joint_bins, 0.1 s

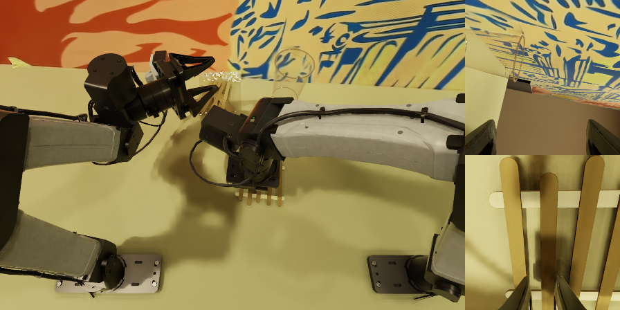R joints 61 118 84 -55 0 67, 185 29 24, 1 2 -100, -11 -99 -2, 18. L joints -11 92 31 57 48 -98, 355 114 178, 51 -86 -6, 20 5 98, 64. Camera -13 70 587, 43 0 -90, 0 -100 1

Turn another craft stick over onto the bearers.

128 130 128 128 128 128 45 128 128 128 128 128 128 167
